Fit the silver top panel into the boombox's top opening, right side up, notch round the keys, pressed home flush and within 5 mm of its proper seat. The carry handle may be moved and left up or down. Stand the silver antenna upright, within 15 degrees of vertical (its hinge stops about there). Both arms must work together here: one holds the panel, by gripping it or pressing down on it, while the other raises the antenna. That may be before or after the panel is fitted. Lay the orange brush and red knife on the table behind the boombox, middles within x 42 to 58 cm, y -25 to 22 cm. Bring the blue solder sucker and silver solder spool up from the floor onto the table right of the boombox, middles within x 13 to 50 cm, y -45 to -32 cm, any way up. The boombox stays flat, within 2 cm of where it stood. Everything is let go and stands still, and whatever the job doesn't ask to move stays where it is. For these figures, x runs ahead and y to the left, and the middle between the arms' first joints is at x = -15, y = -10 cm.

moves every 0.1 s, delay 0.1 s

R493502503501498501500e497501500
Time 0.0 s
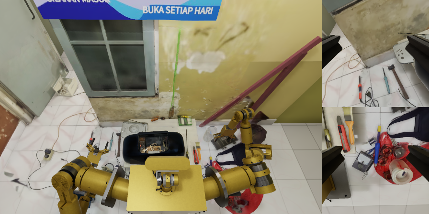C555 R621827392500600497600500500092e647776351 L384813390502535594592536485092e390765235

R472507511503493504500e490504501 L501497502
R444511519506488508500e480507502 L501497502
R415512524509483511500e470510503 L500498501
R391508524511479514500e463510504
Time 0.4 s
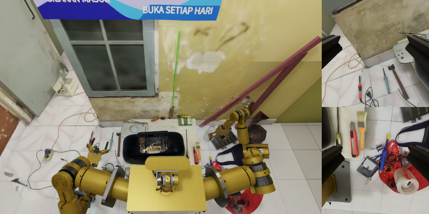C555 R606831398492600504599507512092e642778351 L384813390502535594592536485092e390765235

R373500519513476517500e458509504
R363490510514476518500e456507503
R362480498514476518500e457504503
R370471487513477517500e460501503
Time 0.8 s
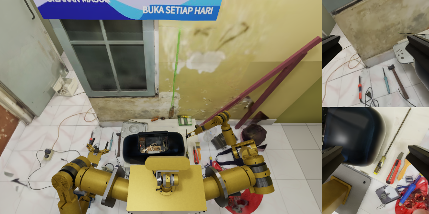C555 R554830405466593516586524546092e627781352 L384813390502535594592536485092e390765235

R389468480511481516500e465500502
R415471479509485513500e474499501
R449481483505491507500e484499501
R479492491502496502500e492499501
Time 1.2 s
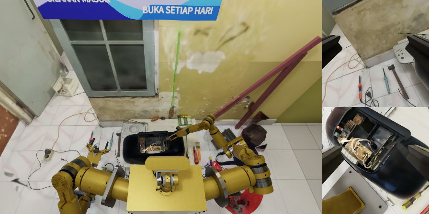C555 R514820399444581518566531568092e615781353 L384813390502535594592536485092e390765235

R494497497
R498498498
R498498498
R498499499
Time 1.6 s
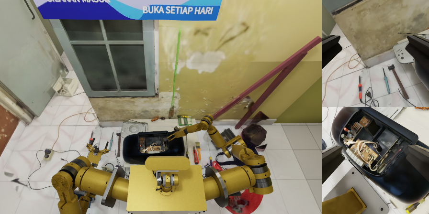C555 R511818398443580518565531570092e613781354 L384813390502535594592536485092e390765235

R499499498
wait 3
L501501501e500501501
L503506502500500498500e499504503
L505514504499500495500e498508506
L507521507498500492500e497512510
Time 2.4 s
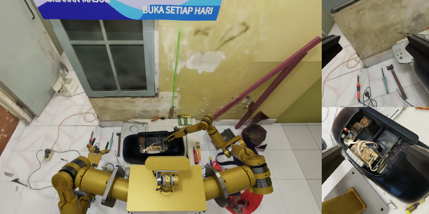C555 R511818398443580517564531570092e613780354 L384815390503535593593533485092e390766235

L510526510498499490500e497516513
L512531512498499488500e499519517
L513537514498499486500e497521520
L511541516497498485500e497523524
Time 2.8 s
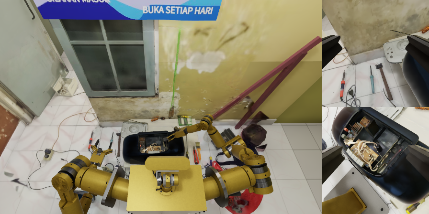C555 R511818398443580517564531570092e613780354 L389828394507538592597517485092e389772241

L511543518496497484500e496524527
L510544520495497482500e496525530
L509545522494496480500e496525533
L507547523494496481500e498525536
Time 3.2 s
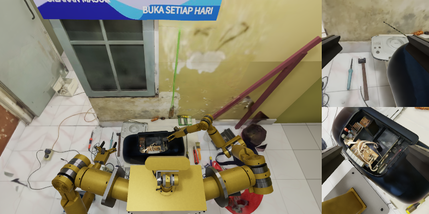C555 R511818398443580517564531570092e613780354 L394846400513541590599488491092e387781251

L505547524494495481500e499523538
L504545524492493479500e498521539
L504542525492493478500e498519541
L503539526492493479500e498517542
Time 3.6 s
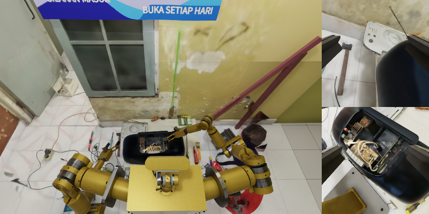C555 R511818398443580517564531570092e613780354 L396867408519546587590457503092e386790266

L503537526491491478500e498515542
L503532525492491478500e498512541
L505528524492491478500e498510541
L504525523492491479500e498508539
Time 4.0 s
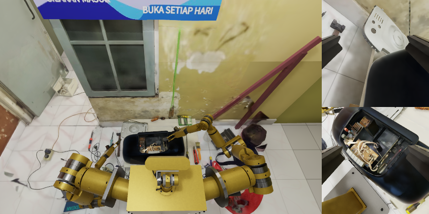C555 R511818398443580517564531570092e613780354 L399883417524550583569431521092e385796282

L506521522492492479500e498505538
L506517520492492480500e499504535
L506512519493492483500e499502531
L507509517494493485500e499501526
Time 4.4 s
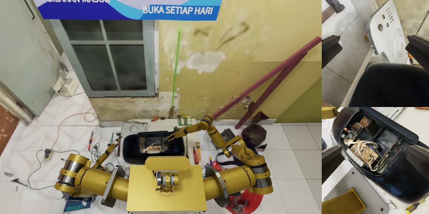C555 R511818398443580517564531570092e613780354 L401892424529552580542417538092e385798297

L507507513494495487500e499500523
L505505511495496489500e499500519
L503503509497496492500e499499514
L502501506499498496500e500499508
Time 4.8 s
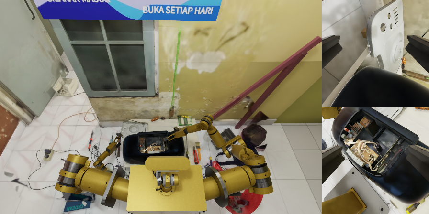C555 R511818398443580517564531570092e613780354 L404895428533553578522415548092e384798305

L502500502e500500503
hold
hold
hold
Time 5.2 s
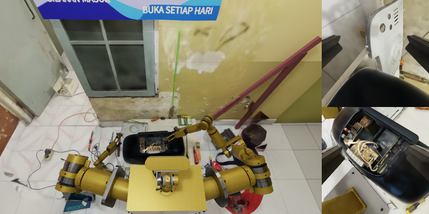C555 R511818398443580517564531570092e613780354 L405895429533552578520415548092e384798307

hold
L502501506499500500460
L503503511497500501460
L504502515497500501464
L503500509499501501483
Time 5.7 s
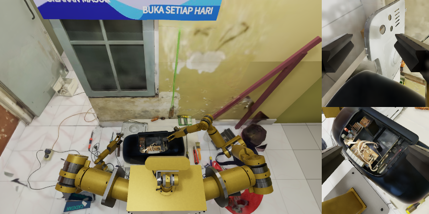C555 R511818398443580517564531570092e613780354 L405896432533555577520416551056e384798310

L503503508
L504507510
L505506514
L505505514
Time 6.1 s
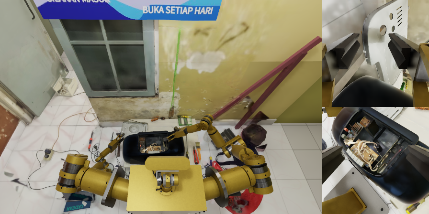C555 R511818398443580517564531570092e613780354 L407899435533556576522417551046e385797316

L505505514
L504505513
L501495507502499498490
L499486502505499497490
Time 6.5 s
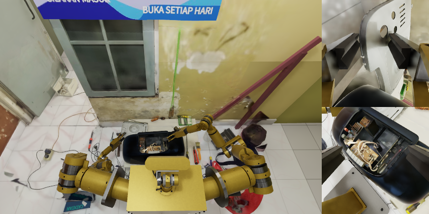C555 R511818398443580517564531570092e613780354 L409900440534555577522416550045e385796324

L498487496506500498492
L499494496503500498500
L499493498502499498478
L498488500504497498478
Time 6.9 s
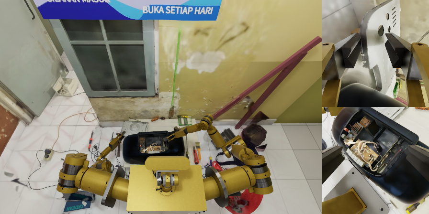C555 R511818398443580517564531570092e613780354 L408895440535548580519412545032e385796322

L498486499505497498486
L500488498504498498492
L500492499503499499493
L500492498503498499480
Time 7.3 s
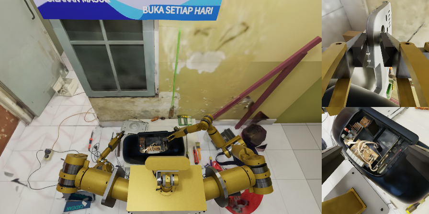C555 R511818398443580517564531570092e613780354 L407890441533542584515409539020e387797318

L500488499504497498481
L501487498504498498482
L500487499504498498483
L500492499503498499484
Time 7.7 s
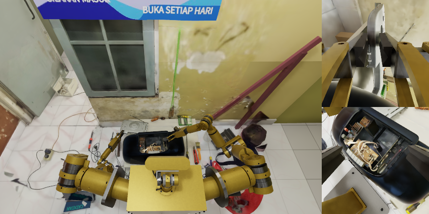C555 R511818398443580517564531570092e613780354 L407884441531536588512407535016e389798315

L500492498503499499485
L501488498503499499485
L500486499503498499486
L501486498504498498490
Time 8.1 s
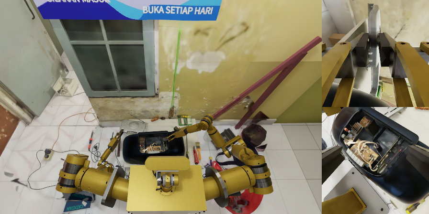C555 R511818398443580517564531570092e613780354 L407880441530532590510405530014e391798312

L501486498504498498490
L500486499504498499490
L501489499503499499490
L501495499
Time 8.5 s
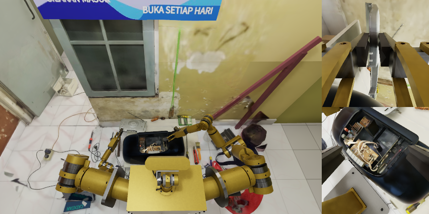C555 R511818398443580517564531570092e613780354 L407874440528526593508403525014e394799309

hold
hold
hold
L495498500501499500490e499500498
L483491501502498503490e496500492
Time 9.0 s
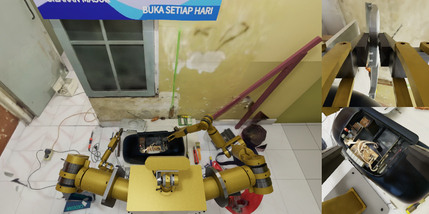C555 R511818398443580517564531570092e613780354 L406873440527525593507403524014e394799307

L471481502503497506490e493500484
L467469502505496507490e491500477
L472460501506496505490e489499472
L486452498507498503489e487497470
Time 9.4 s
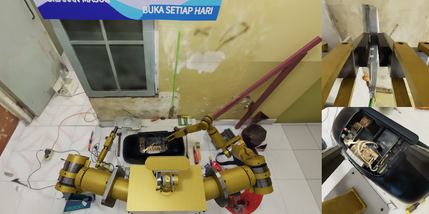C555 R511818398443580517564531570092e613780354 L394862442520521596512403519006e391799301

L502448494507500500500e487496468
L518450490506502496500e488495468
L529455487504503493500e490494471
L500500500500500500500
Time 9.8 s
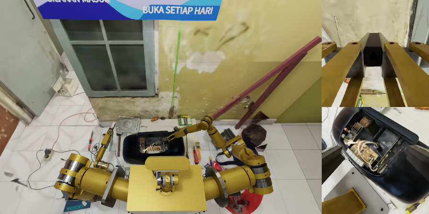C555 R511818398443580517564531570092e613780354 L396841441520511597509401509000e387797290

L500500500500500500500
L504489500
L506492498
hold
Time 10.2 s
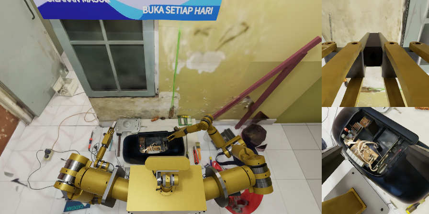C555 R511818398443580517564531570092e613780354 L398838440521510597508401508000e385797287

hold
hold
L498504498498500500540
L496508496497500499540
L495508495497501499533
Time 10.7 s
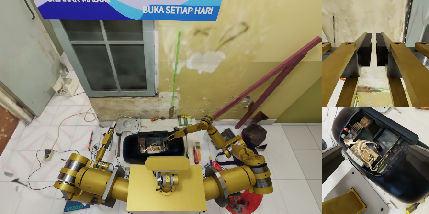C555 R511818398443580517564531570092e613780354 L397839440520511597508401510016e385797287

L495507495497501500513
L495507496497501500500
L497506496497500500500
L497504497
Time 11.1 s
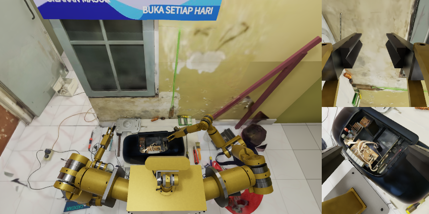C555 R511818398443580517564531570092e613780354 L395842438521516596507401515038e382796286

L498503497499500499540
L498504498498501499540
L497504498498501500530
L497503498499500500511
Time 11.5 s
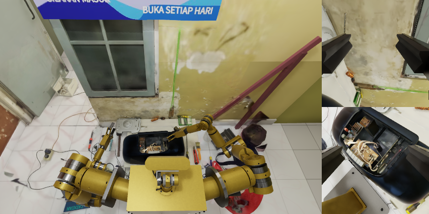C555 R511818398443580517564531570092e613780354 L394844437522518596506402517073e380796285

L498503498499500500500
L498503498
L498503498499500500500
L498503498
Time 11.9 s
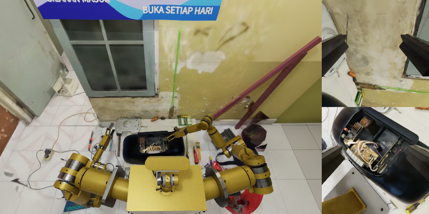C555 R511818398443580517564531570092e613780354 L393845436522519596506402518078e379795284

L499502499498500500500
L499502499
L499501499
L499502499
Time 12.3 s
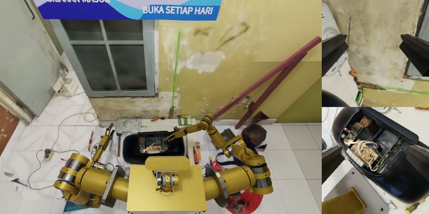C555 R511818398443580517564531570092e613780354 L393846435522521595506402520078e378795284

L498502499499501500500
L498502499
L498502499
L499502499499500500500
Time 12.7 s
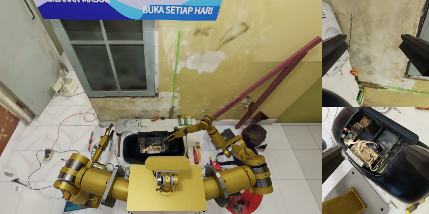C555 R511818398443580517564531570092e613780354 L392847435523522595506402521078e377795284

L499502498
L499501498
L499501499499500499500
hold
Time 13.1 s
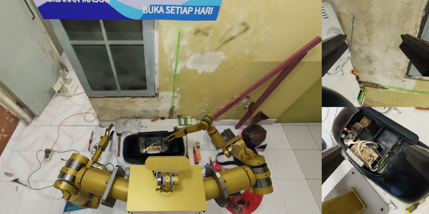C555 R511818398443580517564531570092e613780354 L392848434523523595505403522078e376795283

hold
hold
hold
L495504503500499501500e502501503
L481514510499496503500e507504511
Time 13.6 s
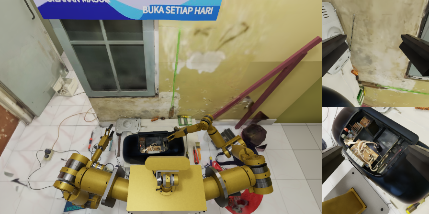C555 R511818398443580517564531570092e613780354 L392848434523524594505403523078e376795284

L464528517497491505500e513507521
L456539523495488506500e520509531
L459549523493487505500e525509539
L471557520491488503500e528507545
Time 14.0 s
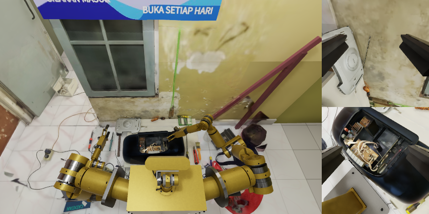C555 R511818398443580517564531570092e613780354 L376863440508531595511405530078e382797293

L491559516489490499500e530503547
L514558513489492496500e530500547
L534550511490495494500e528497544
L547540510491498493500e524494538
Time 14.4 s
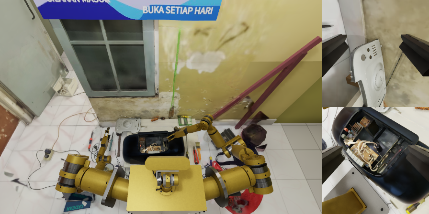C555 R511818398443580517564531570092e613780354 L374888444496546589506412546078e393798310

L546527509494500494500e519494530
L533513507497500495500e511496518
L514503505e504498507
L504499502
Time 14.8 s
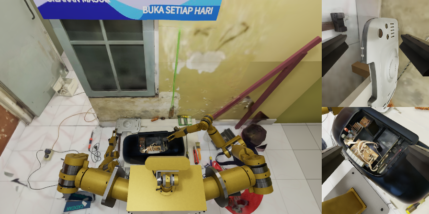C555 R511818398443580517564531570092e613780354 L389899446499553585499415553078e399797321

L501500500
hold
hold
hold
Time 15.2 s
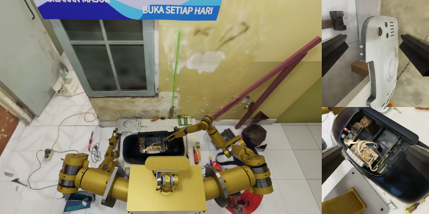C555 R511818398443580517564531570092e613780354 L390899446499554584499416554078e399796322

hold
L499504505498501500488
L499507510496501500488
L498506514496500501490
L498503512497499500500
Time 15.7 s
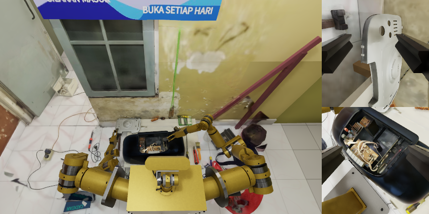C555 R511818398443580517564531570092e613780354 L390901448500557582501418557066e399796325

L499504512497499499486
L499506513496500500486
L498506515496499499490
L497503513497499499500
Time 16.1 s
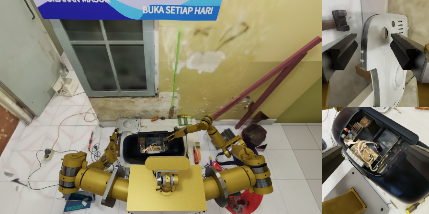C555 R511818398443580517564531570092e613780354 L390904452500562579502421562051e398793333

L497493507500500499492
L499486502503502499492
L504487496504504501493
L504495494502503501500
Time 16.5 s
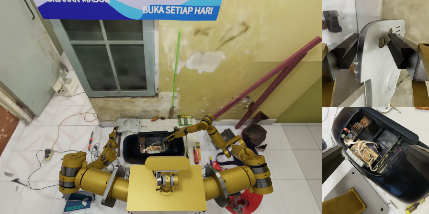C555 R511818398443580517564531570092e613780354 L389900456502561580500420561044e396793334

L502494495504504501485
L501489496506506500485
L500496494503505501490
L499495496503504502480
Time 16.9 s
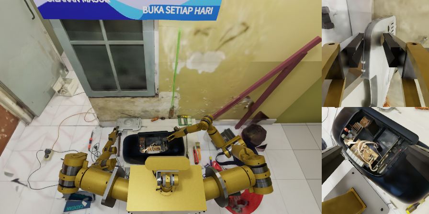C555 R511818398443580517564531570092e613780354 L390897455506555583502417555029e393794329

L500488499506504500480
L500493498504503500484
L499496497502502501479
L500489499504502500480
